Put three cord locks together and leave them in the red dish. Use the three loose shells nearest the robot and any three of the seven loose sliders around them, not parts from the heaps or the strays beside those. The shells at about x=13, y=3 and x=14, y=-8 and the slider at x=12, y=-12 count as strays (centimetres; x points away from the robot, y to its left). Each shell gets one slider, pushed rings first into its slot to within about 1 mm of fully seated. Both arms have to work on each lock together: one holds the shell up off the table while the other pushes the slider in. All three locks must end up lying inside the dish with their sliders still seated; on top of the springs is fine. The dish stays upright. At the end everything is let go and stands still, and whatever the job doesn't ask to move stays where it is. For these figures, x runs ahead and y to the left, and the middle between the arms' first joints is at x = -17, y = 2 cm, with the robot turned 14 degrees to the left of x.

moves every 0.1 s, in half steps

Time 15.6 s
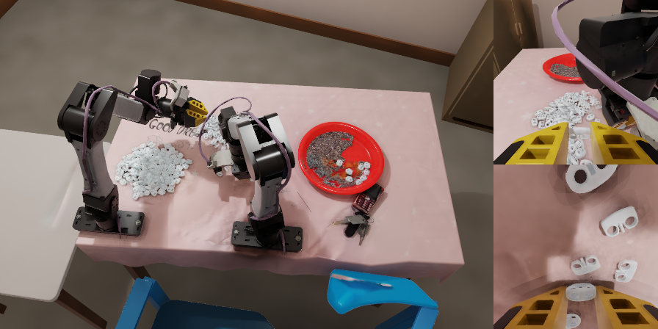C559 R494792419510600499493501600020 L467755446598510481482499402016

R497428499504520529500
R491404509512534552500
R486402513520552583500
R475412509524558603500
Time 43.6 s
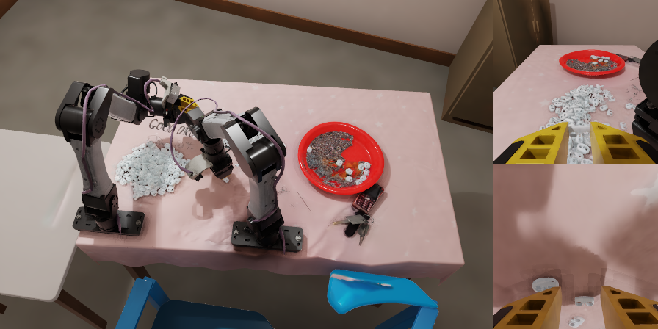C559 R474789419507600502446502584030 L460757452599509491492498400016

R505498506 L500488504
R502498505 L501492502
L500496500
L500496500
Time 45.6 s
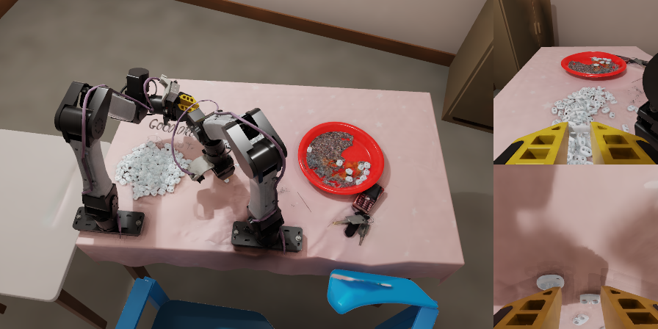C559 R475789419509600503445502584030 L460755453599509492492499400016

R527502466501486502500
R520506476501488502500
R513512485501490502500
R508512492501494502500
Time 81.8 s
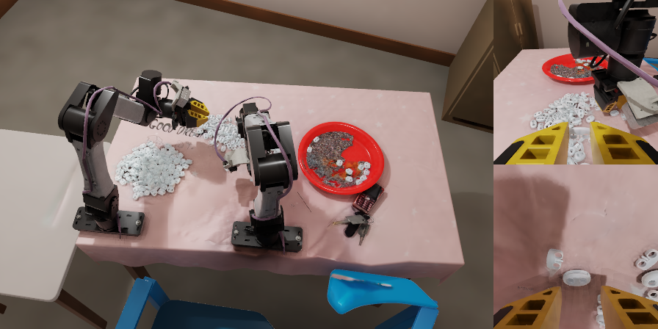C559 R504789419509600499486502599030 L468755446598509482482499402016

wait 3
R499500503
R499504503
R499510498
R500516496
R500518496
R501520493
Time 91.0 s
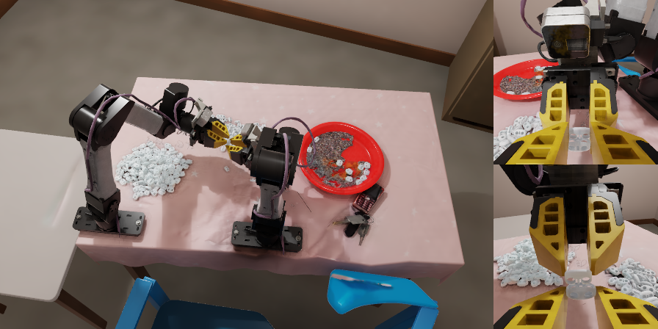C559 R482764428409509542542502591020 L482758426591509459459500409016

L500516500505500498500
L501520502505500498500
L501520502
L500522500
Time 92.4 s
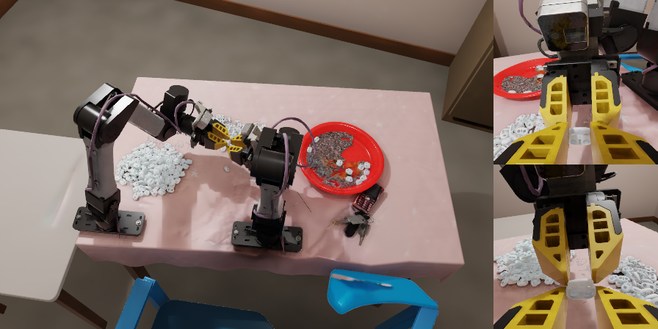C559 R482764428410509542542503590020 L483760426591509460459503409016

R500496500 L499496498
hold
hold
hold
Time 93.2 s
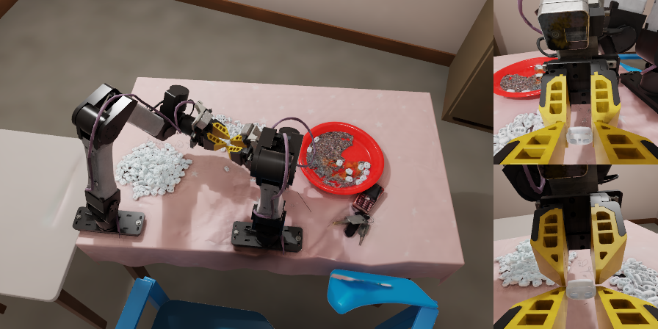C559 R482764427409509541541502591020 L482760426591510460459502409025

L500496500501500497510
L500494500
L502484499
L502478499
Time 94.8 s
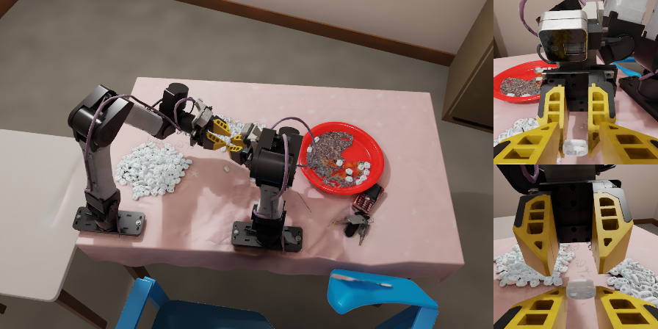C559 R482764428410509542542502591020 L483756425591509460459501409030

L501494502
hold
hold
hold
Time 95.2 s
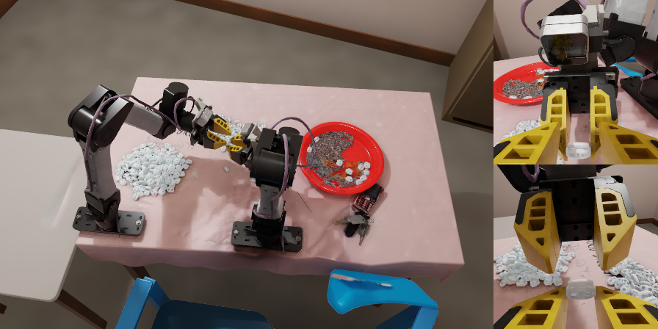C559 R482764428410509542542502591020 L483756426591509460459503409030

hold
L499500498498502501476
L499500498498502501476
L499500498498502501490
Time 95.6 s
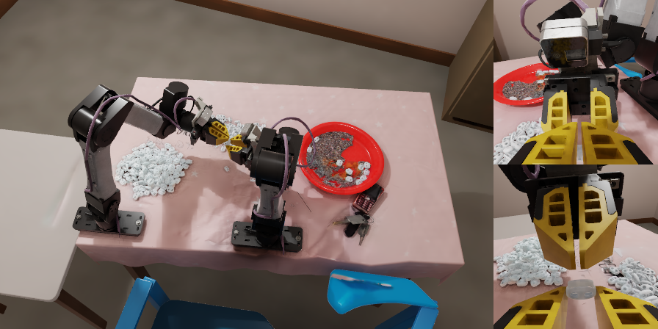C559 R482764428410509542542502591020 L483755426591509459459503409002

hold
L499504498
hold
L500506500
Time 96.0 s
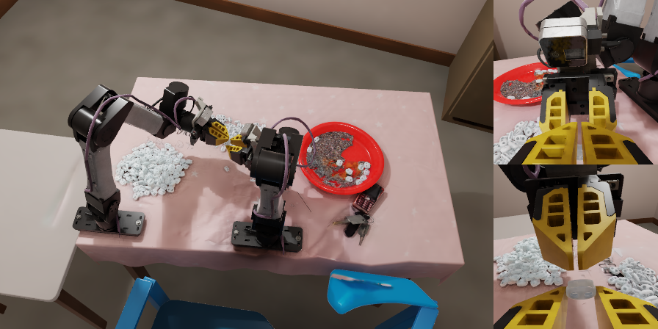C559 R482764428410509542542502591020 L483756425591509459458502409002

L502510499
L503516501
L503522501
L501526502
L501532502
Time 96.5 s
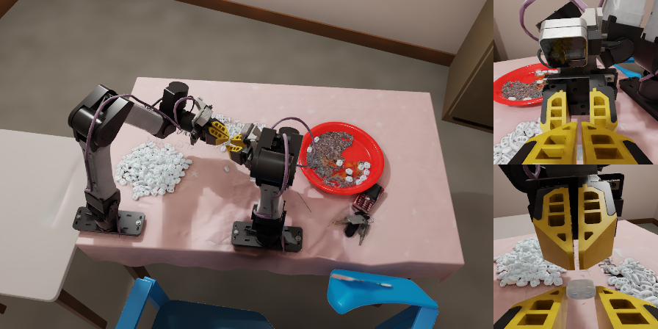C559 R482764428410509542542502591020 L483755426591508459459503409002

L501538502
L500540500
L500540500
L499540498
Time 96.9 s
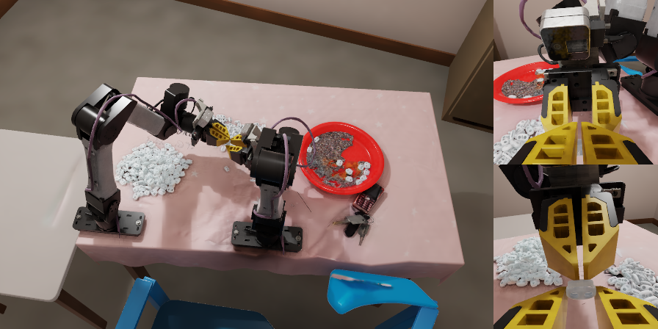C559 R482764428410509542542502591020 L483758426591508459458504409002

L499540498
L499542498
L499544498495498504500
L497546499494496507500
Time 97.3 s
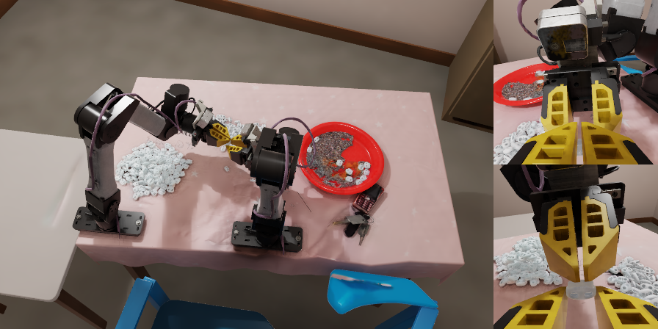C559 R482764428410510542543502590020 L484758426590507458457507410002

L497544499494496507500
L497544499492496508500
L497544499492496508500
L497544499491496509500
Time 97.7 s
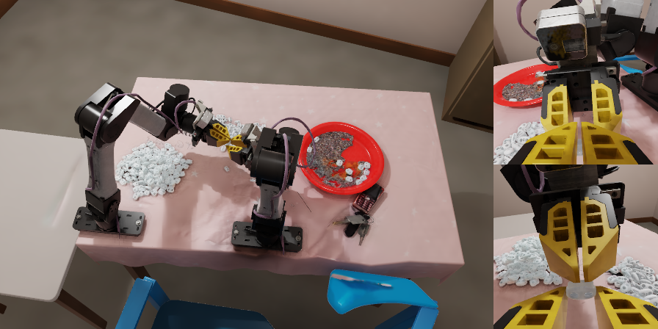C559 R482764428410510543543502590020 L484758426590507458457508410002

L497542499491496509500
L497538497491494509500
R500494500 L497520497492494508500
R501490502506498499500 L497504497491496509500
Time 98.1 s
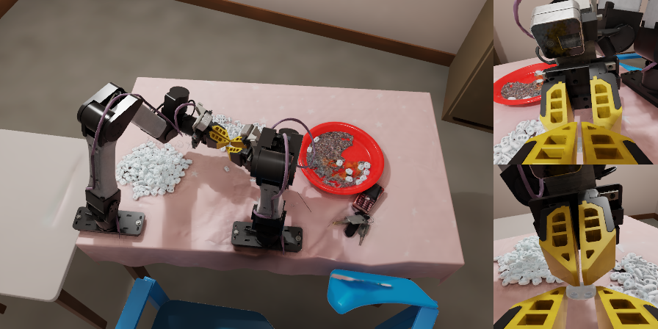C559 R482765427410510542543506590020 L483760426590507458457509410002

R502488504508498499500 L497486499491496509500
R502488504508498499500 L497472499491496509500
R502488504508498499500 L497464499492496508500
R502490504508498499500 L497460499
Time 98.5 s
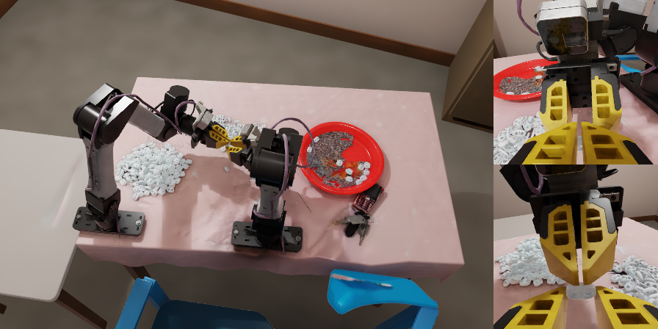C559 R482765427410510542542505591020 L483760426591509459459503409002

R502494505 L500464500
R502500505 L501470502
R502502504 L501472502
R502504504 L501472502
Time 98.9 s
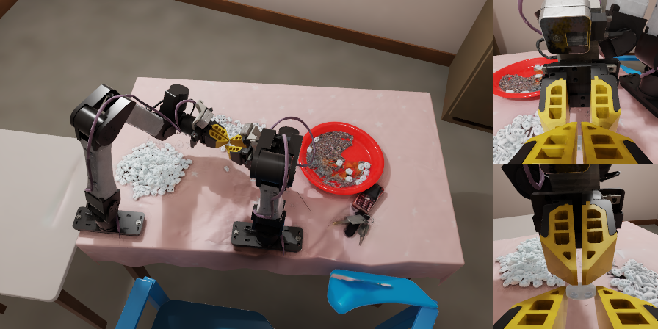C559 R481763427409509540541502591020 L483759425591510460460500409002

R502504504 L503472501
R502504504 L503472501505502496500
R502504504 L501474502505502496500
R503506501 L501476502506502495500
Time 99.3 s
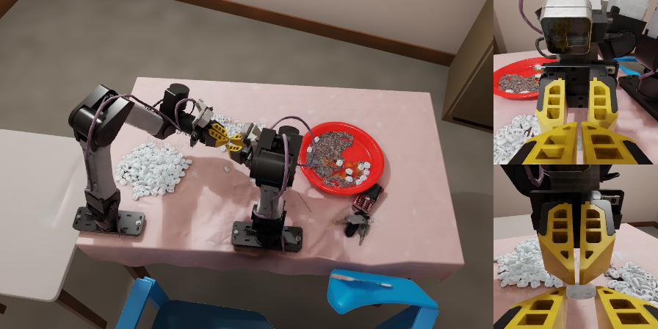C559 R482763428409508541541499591020 L483758425591510460460499408002

R502508499494504501500 L503480501506502495500
R501510497494504501500 L503482501506502495500
R499510498494502501500 L503486501506502495500
R500510496492502501500 L500492500505502496500
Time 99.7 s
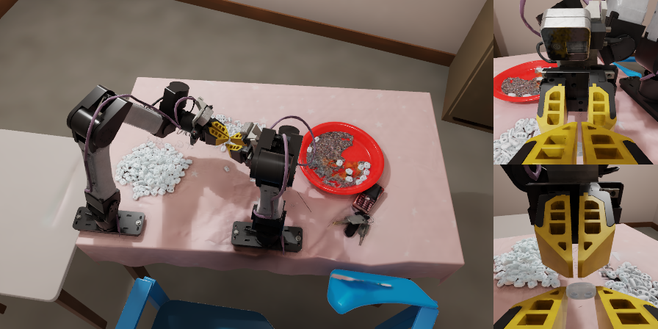C559 R482763428409509542542498591020 L483756426591510460460501409002

R499508494492500501500 L500496500
R499508494492500501500
R498506495
R498502496
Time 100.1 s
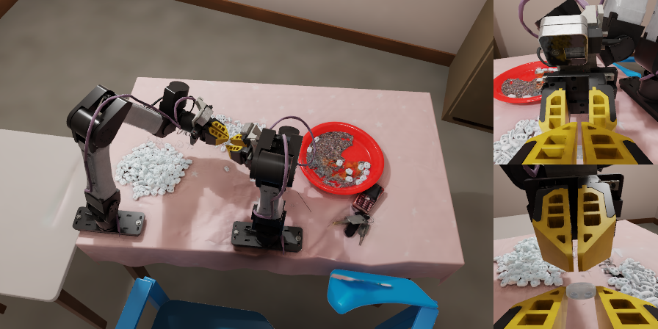C559 R482764428409509541542502591020 L483755426591510459459502409002

hold
hold
hold
hold
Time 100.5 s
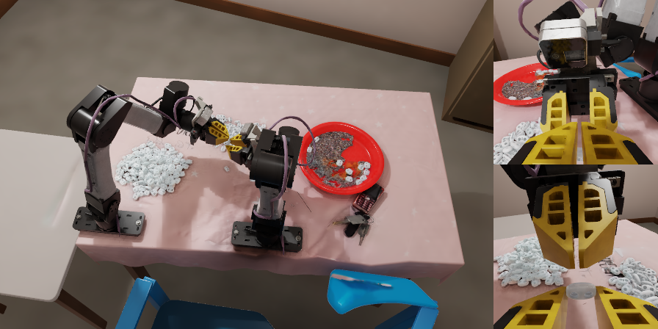C559 R482764428409510541542502591020 L483755426591509459459503409002

hold
R516504506499508498500 L492502508498498501500
R533506510496516495500 L485502515498496501500
R581516525485536485500 L457502552496482502540
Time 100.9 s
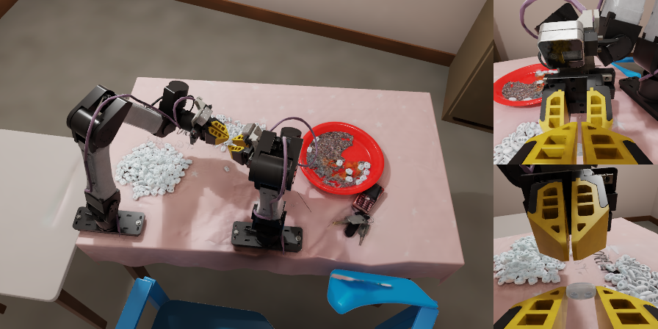C559 R483764428411510544544502590020 L483755426591509459458504409002

R620524538477550477500 L430504588493468503540
R649532545464560468500 L416504607491462504540
R654548536452560467500 L418504600489464505540
R653556528441556465500 L448504560491478504540
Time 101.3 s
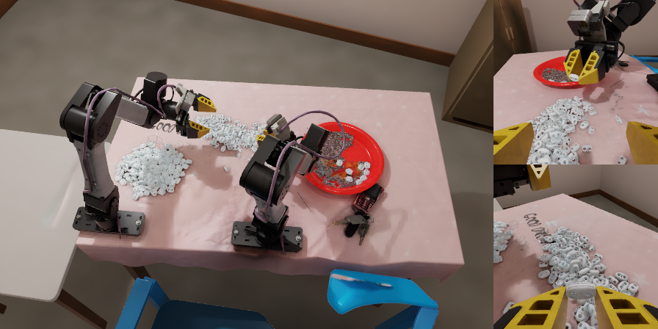C559 R509765437435531570573501568020 L470755443597509478478502402079

R655554527438552464500 L472502530493488503523
R660556529433546462500 L490506507493496503508
R664556528428544462500 L496506500493498503500
R667560526425538464500 L496506500495498502500
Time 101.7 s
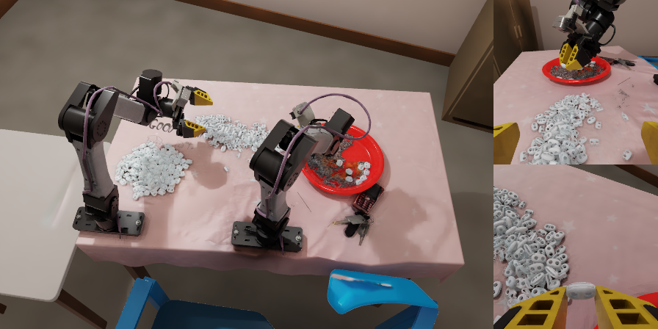C559 R535771445462562569588501548020 L468755446598509481481501402094

R667562522423534464500 L496506500495498502500
R648568513428526471500 L496504500495498502500
R626570503433520477500 L496504500495498502500
R578556487450512487500 L496504500
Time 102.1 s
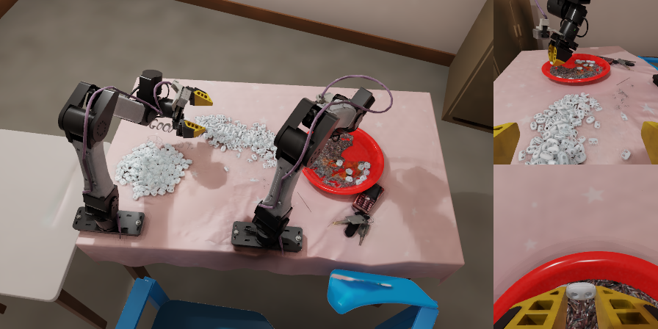C559 R558779452481585549593499536020 L468755445598509481481500402094

R541540479467508495500 L496504502
R514522476482504499500
R508510488489502500500
R507506497
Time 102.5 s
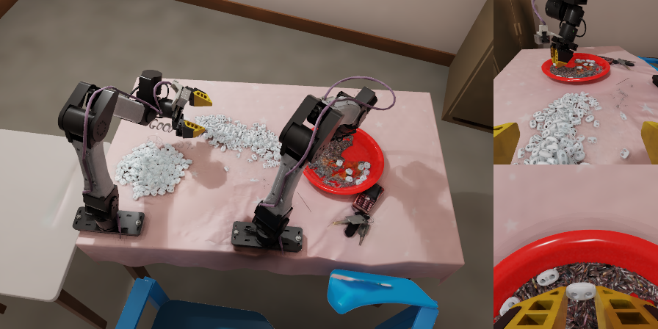C559 R561782449484590541594501534020 L468755446598509481481499402094

R506504499
R507504501
R507504501
R504504500
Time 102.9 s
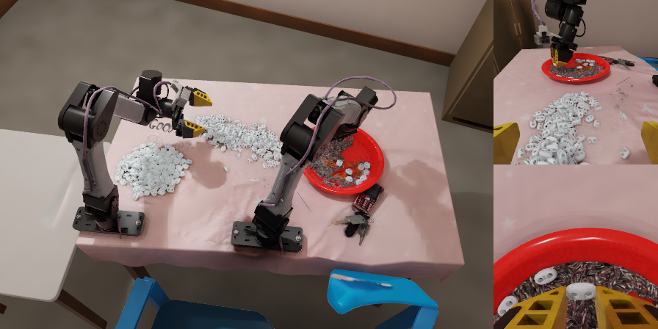C559 R562783449484590540594502534020 L468755446598510481481499402094

hold
hold
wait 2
R500502504
R501506506
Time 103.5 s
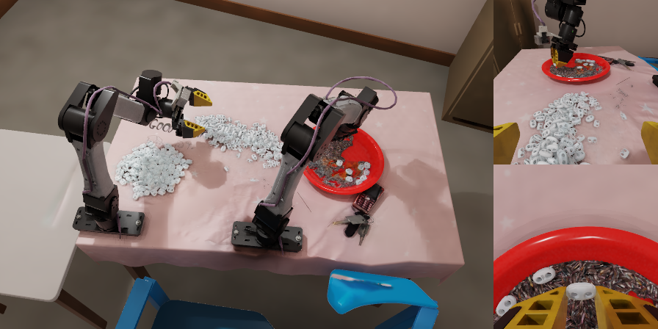C559 R562783449484590539594502534020 L468755446598510481481499402094

R501514513
R502520519
R502522523
R502522525
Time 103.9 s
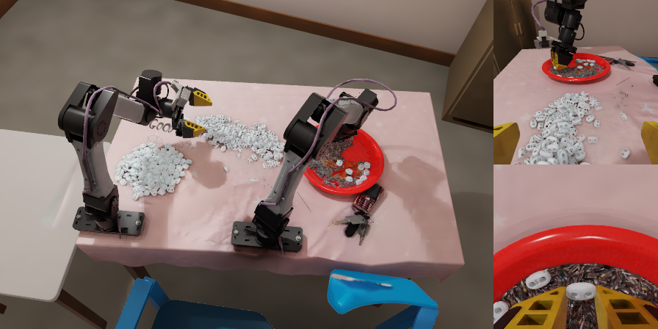C559 R562786449482591538594504534020 L468755446598510481481499402094

R503516523
R499512522
R498506521
R497504517
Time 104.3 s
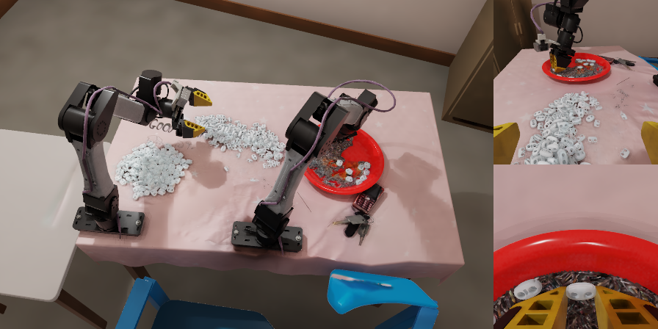C559 R563789451483591538594504534020 L468755446598510482482499402094

R498502514
R497500512
R496500511
R496500511
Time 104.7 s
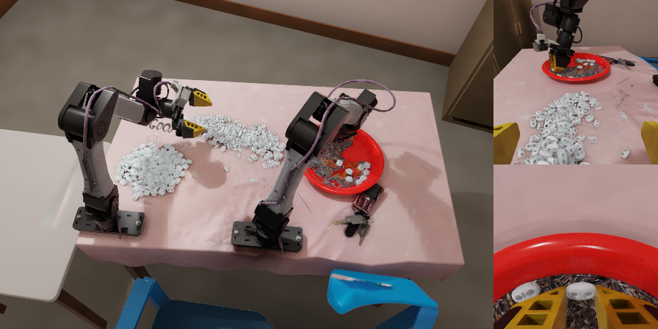C559 R563789451483591539594503534020 L468755446598510482482499402094

R495500509
R496502506
hold
hold
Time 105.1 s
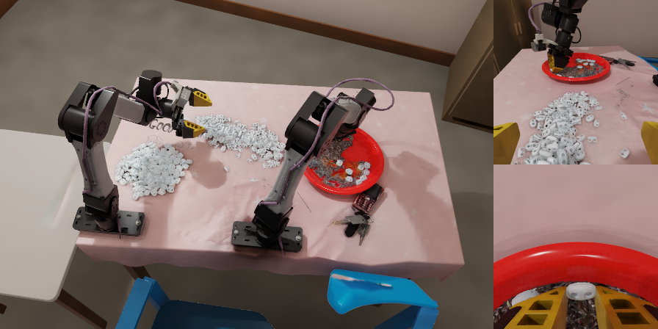C559 R562788453484590540594502534020 L468755446598510482482499402094

hold
hold
R498502496
R498502496
R498502496
R498502496
R498502496
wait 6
R499500498500500500514
R500500500500500500509
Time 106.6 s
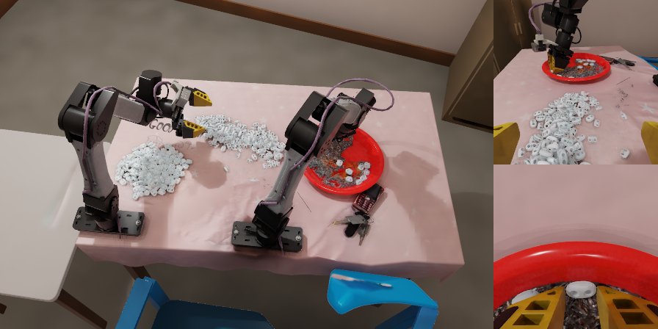C559 R562789452484590539594502533028 L468755446598510482482499402094

R502488495502500499505
R505476491
R509448476
R512420464
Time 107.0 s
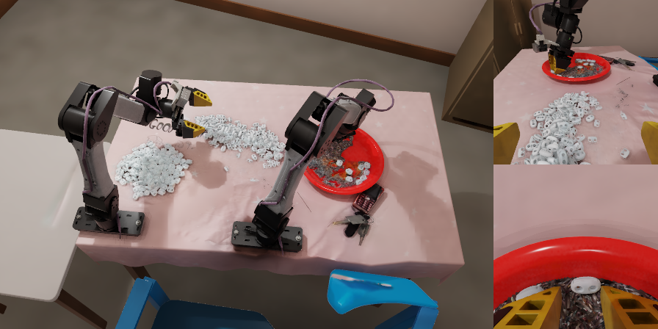C559 R562788451483591538594504534030 L468755446598510482482499402094

R522388451
R527366448505500498500
R521378458505498498500
R508400464
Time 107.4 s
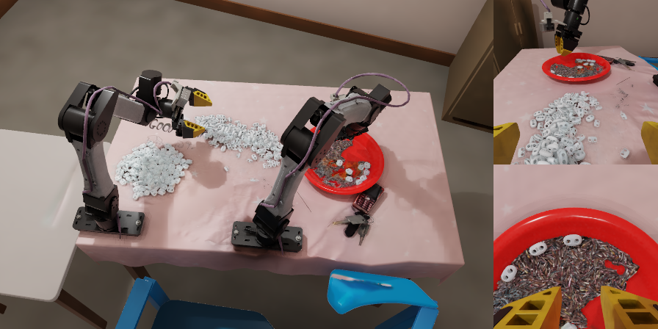C559 R568773443486591539595501532030 L468755446598510482482499402094

R493438475503496503540
R489460485503496503540
R492468497505496502540
R496466502507498501526
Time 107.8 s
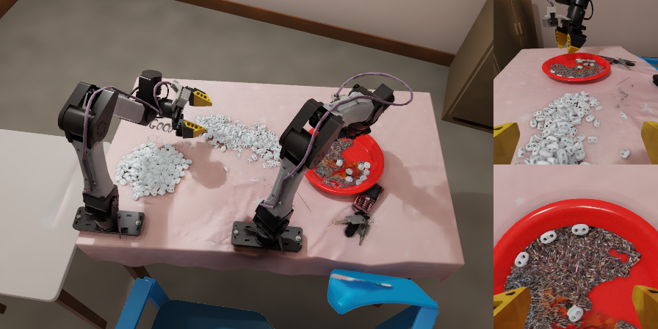C559 R567771440484592537594504533084 L468755446598510482482499402094

R497466503508498499517
R501466506510498498500
R502468505510500498500
R502476505508500499500
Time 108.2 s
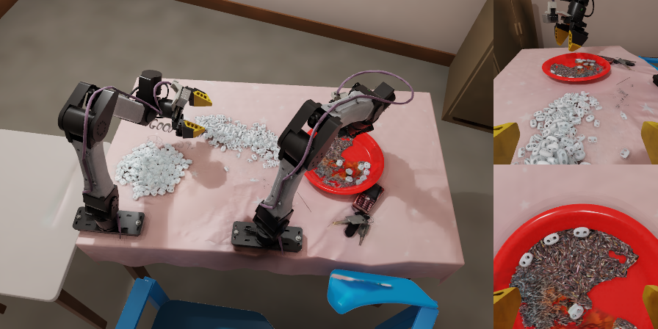C559 R566767441484591539594502534094 L468755446598510482482499402094

R502488504
hold
hold
hold
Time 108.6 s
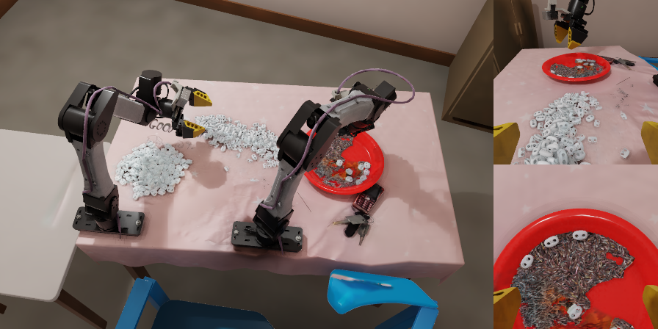C559 R566766441484590541594502534094 L468755446598510482482499402094

hold
hold
hold
hold
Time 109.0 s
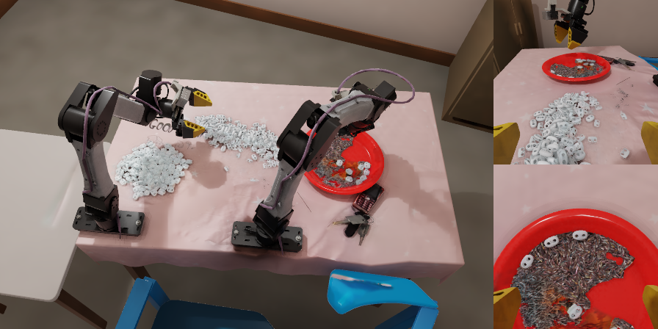C559 R566766441484590541594502534094 L468755446598510482482499402094

hold
hold
hold
hold
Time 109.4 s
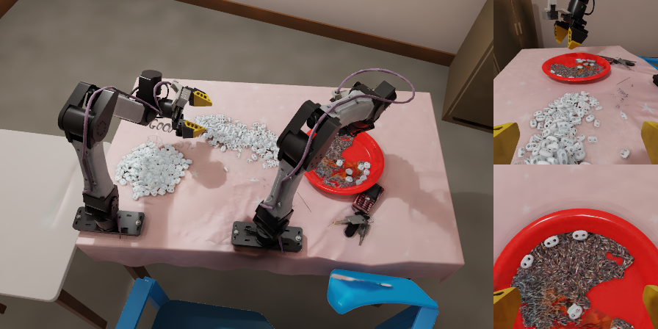C559 R566766441484590541594502534094 L468755446598510482482499402094

hold
hold
hold
hold
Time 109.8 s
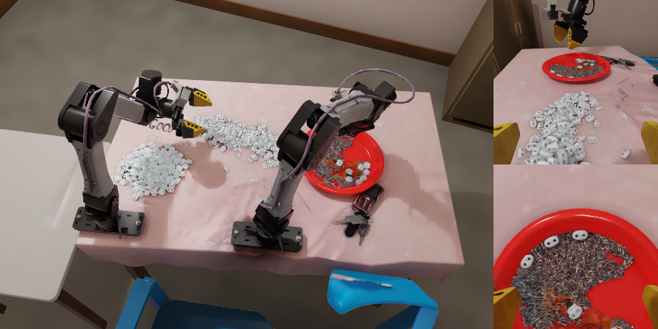C559 R566766441484590541594502534094 L468755446598510482482499402094

done
